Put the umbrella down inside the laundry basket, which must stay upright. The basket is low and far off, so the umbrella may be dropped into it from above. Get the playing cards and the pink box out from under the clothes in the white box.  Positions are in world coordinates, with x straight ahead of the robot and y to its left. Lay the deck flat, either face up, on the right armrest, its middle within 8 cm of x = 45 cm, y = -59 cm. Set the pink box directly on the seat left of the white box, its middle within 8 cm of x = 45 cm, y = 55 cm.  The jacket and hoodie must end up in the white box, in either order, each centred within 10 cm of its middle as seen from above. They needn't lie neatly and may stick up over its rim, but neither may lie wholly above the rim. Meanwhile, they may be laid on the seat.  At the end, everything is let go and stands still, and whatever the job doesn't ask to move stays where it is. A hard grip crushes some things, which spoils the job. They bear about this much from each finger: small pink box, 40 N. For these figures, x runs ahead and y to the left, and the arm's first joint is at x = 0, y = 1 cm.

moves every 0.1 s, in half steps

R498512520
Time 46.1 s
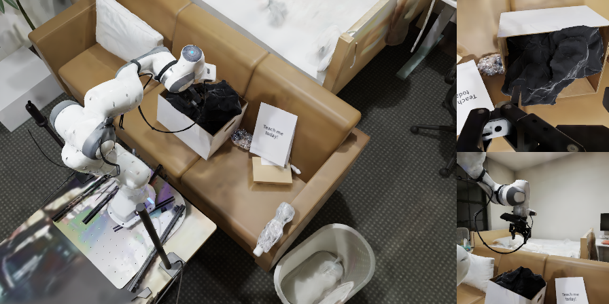C563 R463841503493597525430477568088e392748399

R496524539501498498500
R494546578502498494500
R490564608502498492500
R488582639501498492500
R486592659500500494500
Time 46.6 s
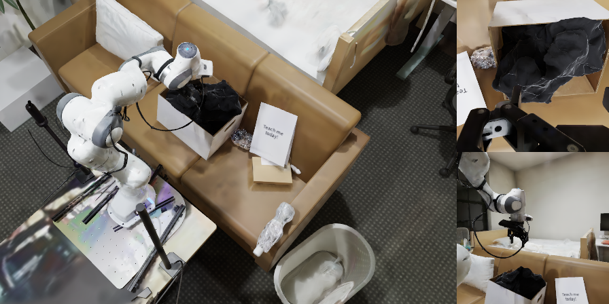C563 R460851517497597525427481565088e397748409

R492604668502500492500
R496616667502500492500
R502628648501498492500
R507636628501498492500
R513634603501498490500
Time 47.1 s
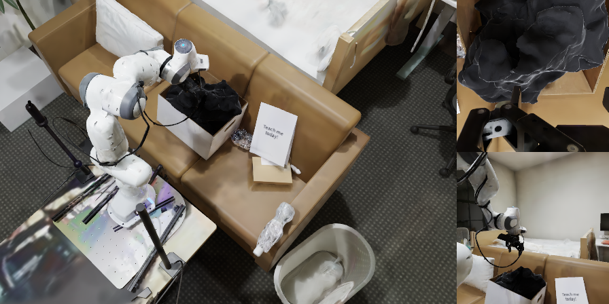C563 R457873541501597526424484564088e409752433

R513632584501500490500
R512606561501500492500
R510584545502500494500
R512546533
R512516523
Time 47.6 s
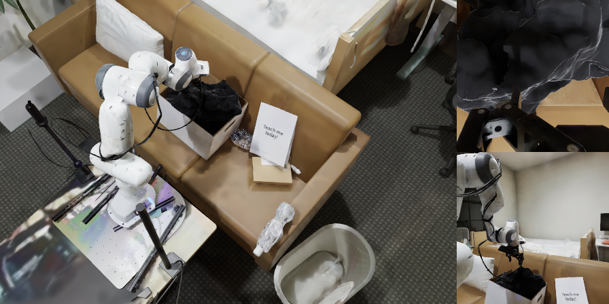C563 R458892549504597525423487563088e416760449

R511498518
R508490515
R506490513
R505494510
R504496508
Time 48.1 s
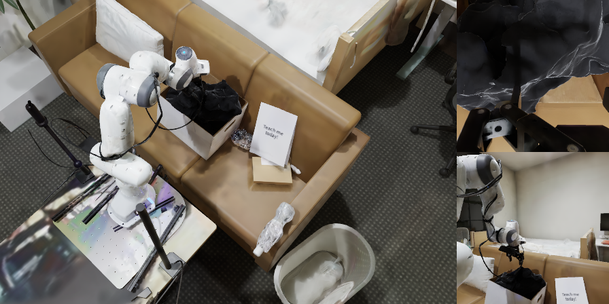C563 R459892550505596526423487563088e417760449

R503498505
hold
hold
hold
hold
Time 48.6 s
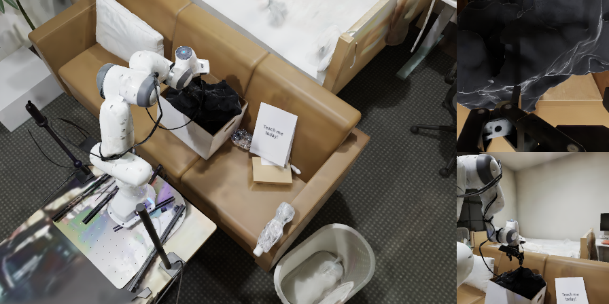C563 R459891551505596526423487563088e417761450

R504524506496500501500
R504548514493498502500
R505580523488498505500
R507604532485498508500
R508610534484498510500
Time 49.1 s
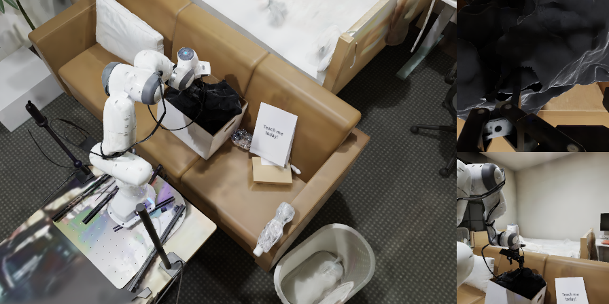C563 R459901553504597522423489563088e419766456

R510612535482496509500
R510594528485498508500
R507576523487498506500
R505562518490498505500
R501556511492498506500
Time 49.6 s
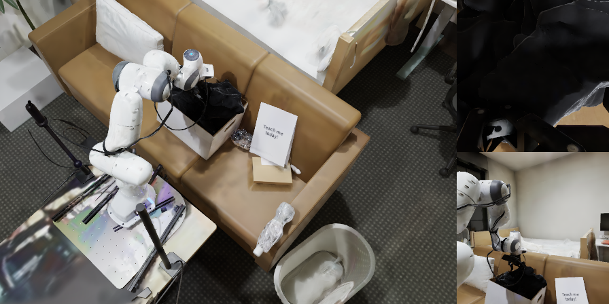C563 R461914558501599517423491563088e424776466

R496564505492498506500
R493572502492498506500
R492568499492498506500
R492562499492500506500
R492558498494500504460
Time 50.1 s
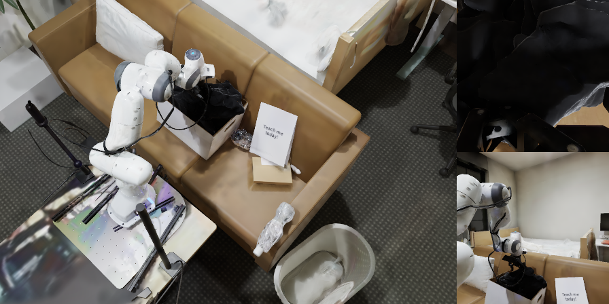C563 R462916559501599515423491563088e424778467

R490558497494500504460
R490558497494498504460
R484564491492498506460e512534523
R480564489494498506460
R478560489494498506460
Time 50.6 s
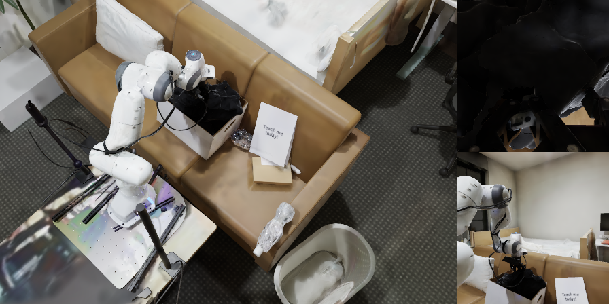C563 R462919558501599513423492563041e425779468

R486536498496498505460
R487518506499498504463
R493508508501498503473
R496502507501500503481
R497502503501500503481
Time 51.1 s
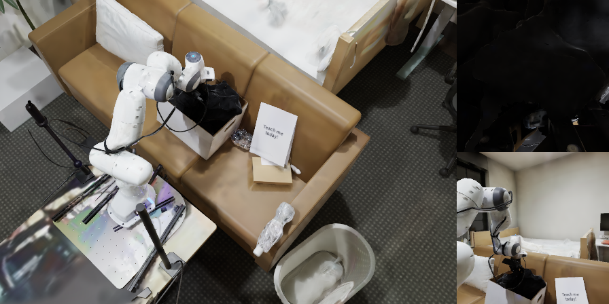C563 R461923558500599512423492563018e425782470

R499502502501500503482
R499500502
R499500502
hold
hold
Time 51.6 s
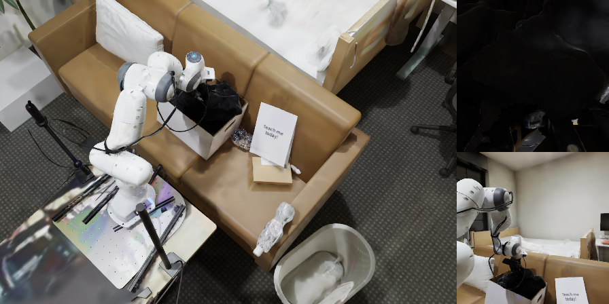C563 R461923558499599513423491563018e426782470

hold
hold
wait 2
R503478499
R504456499
R511410497
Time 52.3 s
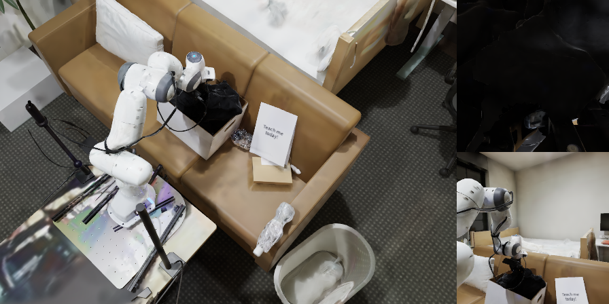C563 R461922559499599513423491563017e426781469

R518366495
R524322491
R527290488
R526270483500498500490
R523264480500496500490
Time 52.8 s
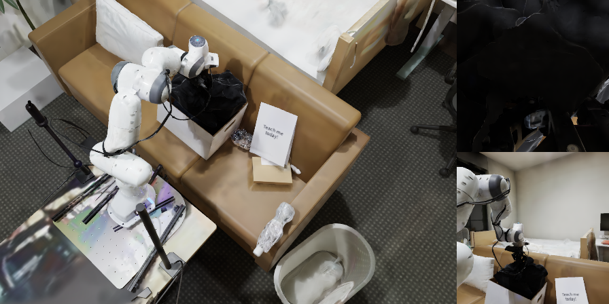C563 R466895561498599513422490562017e423771460

R523268476501486498490
R521276475503478497490
R504298480505474497490
R487316487505472497490
R437350500507466498490
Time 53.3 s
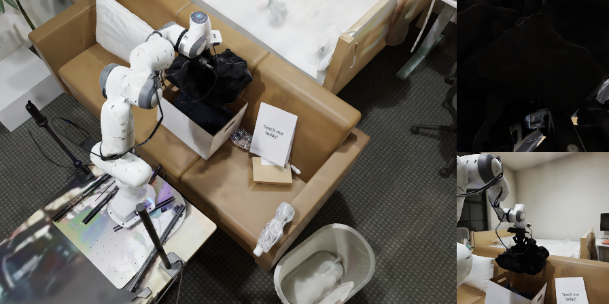C563 R469861560498599516414490550017e418760448

R394374514508462496490
R351408525509462497490
R327432528508464496490
R317456527508466496490
R318470523508468494490
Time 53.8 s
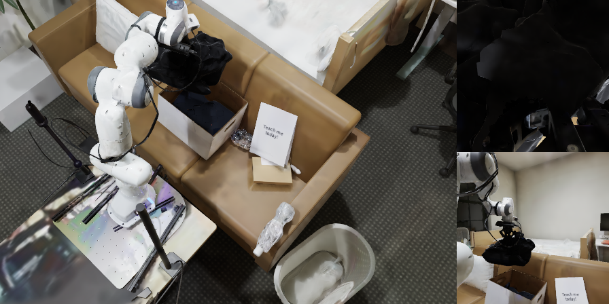C563 R440850569494598519404489526017e411757445

R326476523511470493490
R332476525511470493490
R336476526511470491490
R339474530512470489490
R341476535512472489490
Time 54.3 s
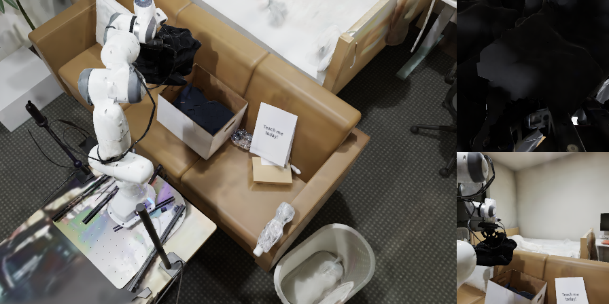C563 R404851576489597522401488504017e404757446

R343480542512472489490
R343484548514474490490
R343484556514474490490
R341492562513474492490
R340498566513474492490
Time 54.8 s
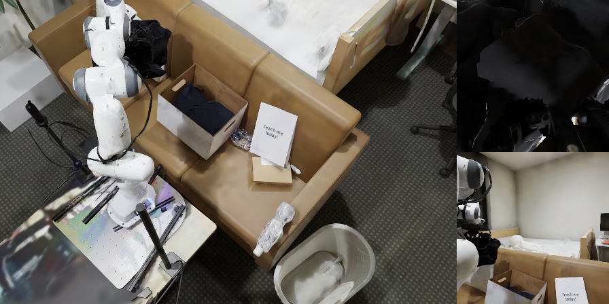C563 R371853582487596524402491481017e399760453

R343518569515472492490
R346536572515470492490
R357566571517468493490
R368586570517466493490
R390610565516466495490
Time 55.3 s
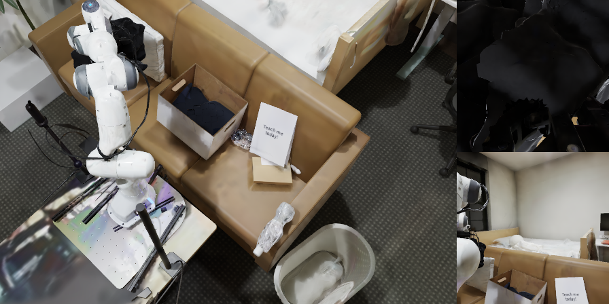C563 R341867590483595526409495459017e393771466

R407626560516464495490
R430638555517464493490
R445646552517466493490
R453648548517466493490
R457650547517466493490
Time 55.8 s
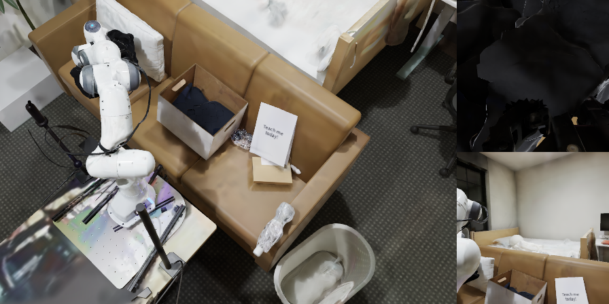C563 R329900594478594525420498440017e389791480

R459644548519468494490
R459642548519470494490
R464626547516478495490
R467614544515484494490
R473600544515490494490
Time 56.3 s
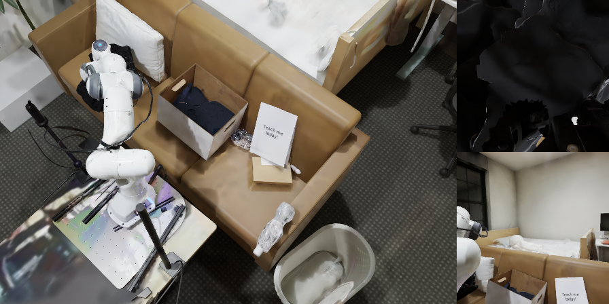C563 R325931596475594524429500430017e386815488

R478592543515492494490
R480574542515494494490
R481560538514496496490
R482542536514496496490
R482530536514496496490
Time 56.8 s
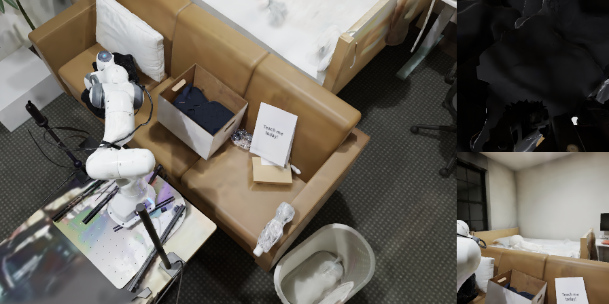C563 R324950597475594525430500429017e383832489

R483520534514496496490
R481516532512496495490
R482502528512496495490
R484494522510496495490
R486492518508496494540
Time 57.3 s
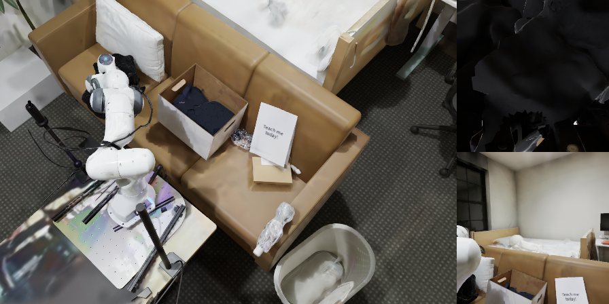C563 R324954599475593527429501429017e381839488

R488490517508496494540
R489490515508496494540
R487494508506494494534
R491498503504496493525
R494498504504498495516
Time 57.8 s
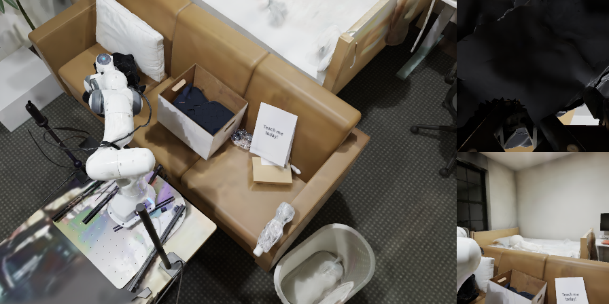C563 R321953601476592529431504428056e380841487

R501498503501500496506
R507498504
R506498502
R504500499
hold
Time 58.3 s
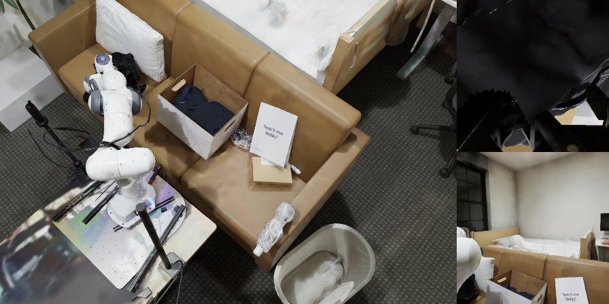C563 R322953601477592530431506427059e379841487

R503502497
R503502497
R503502497
R503502497
R503502497
R503502497
R501502496
R501502496
R501502496
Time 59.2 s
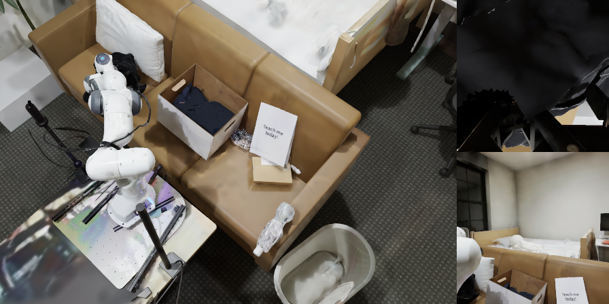C563 R322953601477593530431506428059e380840487

R501502496
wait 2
R508480490
R512458483
R523414469
R531374457
R542334442500504500529
R551308426497510501529
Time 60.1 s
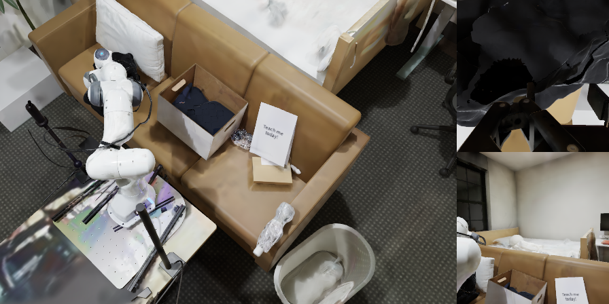C563 R325938600477592531429506430066e384824488

R556298411493518502526
R557300395491526501517
R569310386489534503508
R576320382486540504500
R611350385484544505500
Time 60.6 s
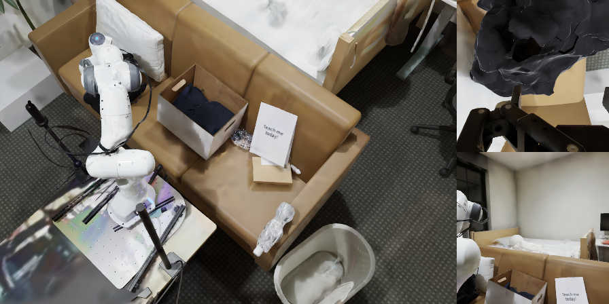C563 R336904591481593531417502445088e391789479

R641376390484544505500
R667416401485544506500
R678446411485542506500
R678470419487540506500
R671482427489538507500
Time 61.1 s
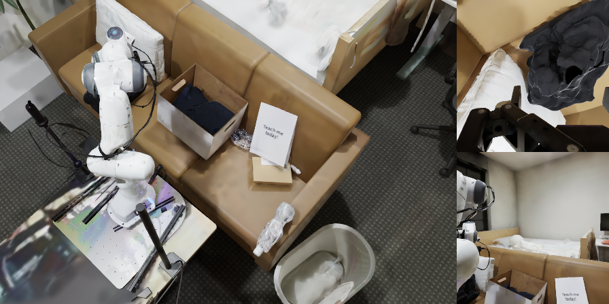C563 R370891580488595528404497471088e401770465

R667486434489538509500
R663486439491536510500
R662484443491534508500
R662484448491532508500
R662484450492532506500
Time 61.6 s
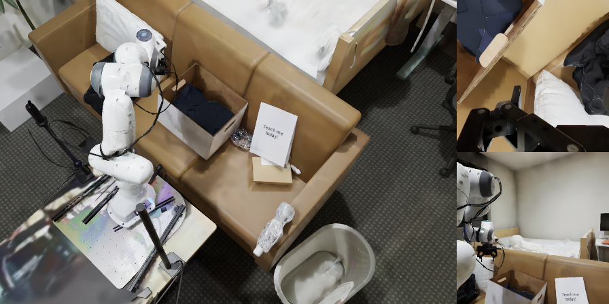C563 R406891573492597524400492499088e411766459

R662484454494532506500
R664484457494532506500
R663484458494530506500
R662484462493530508500
R661484470495530509500
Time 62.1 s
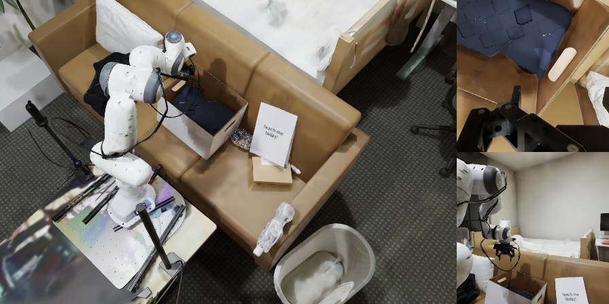C563 R442891564496598519403491524088e419765455

R659492476495532509500
R659504483495534509500
R645534488494538511500
R632558495494542511500
R585592504494540511500
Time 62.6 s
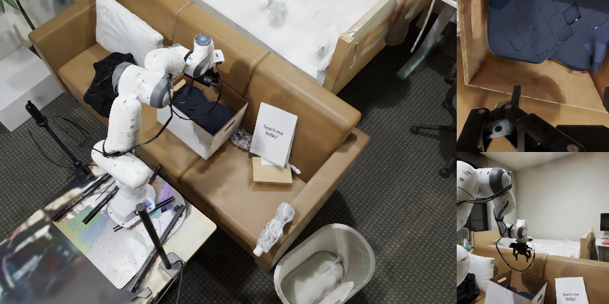C563 R474893556498599514413492549088e427769456

R544616514494538511500
R498646520495534509500
R474664527496534507500
R465664531496524505500
R465658531496514505500
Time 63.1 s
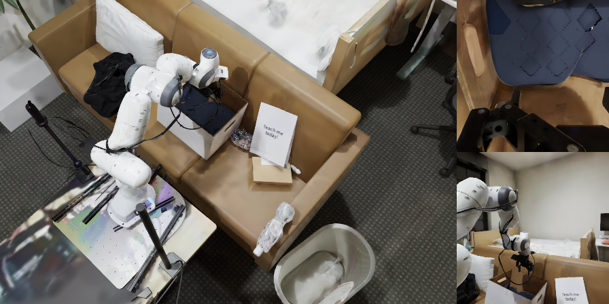C563 R475920554496600506425493566088e433783467

R476624530499508504500
R486592529501504504500
R495552528
R499522529506502500500
R498504527506502500500e487512513
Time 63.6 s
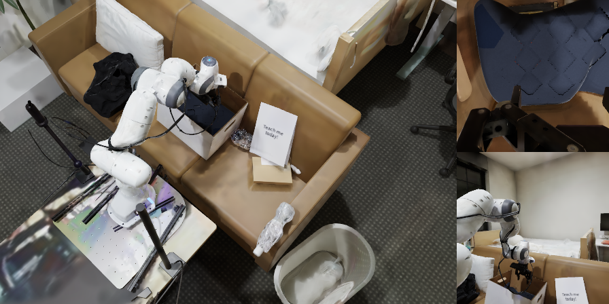C563 R473935554494600503426493567088e435794473

R494498523506500500500
R493498521506500500500
R490500518506498502500
R493502515506498502500
R497502510
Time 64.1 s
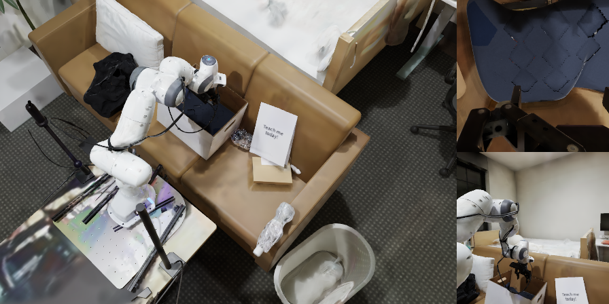C563 R472934557493600505427492568088e433794474

R503504505
R504504501
hold
hold
hold
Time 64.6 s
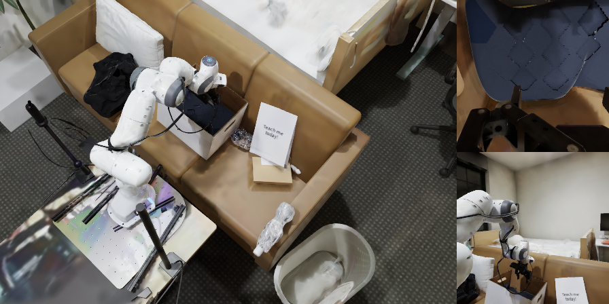C563 R472935557494600506427491567088e434795474

hold
hold
R496522501500498500482
R493546502497496501482
R488578505497494501484
R487604508496492501494
